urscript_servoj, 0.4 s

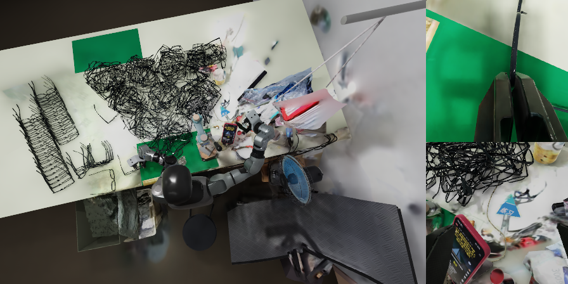R joints -39 -80 -20 23 21 49 84, 312 -336 266, 68 43 -59, 51 -86 -3, 82. L joints -70 -10 85 0 7 34 77, 182 319 21, -43 44 -79, 87 45 -22, 3. Camera 77 -130 1133, 16 -3 -99, -18 -98 0
servoj([-0.6800, -1.4044, -0.3433, 0.4053, 0.3659, 0.8487, 1.4658]) # right
rq_move(0) # right
servoj([-1.2302, -0.1757, 1.4791, -0.0082, 0.1180, 0.5992, 1.3422]) # left
rq_move(245) # left

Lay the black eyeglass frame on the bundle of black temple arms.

servoj([-1.2483, -0.2069, 1.4243, -0.0275, 0.2128, 0.5975, 1.3540]) # left
rq_move(255) # left
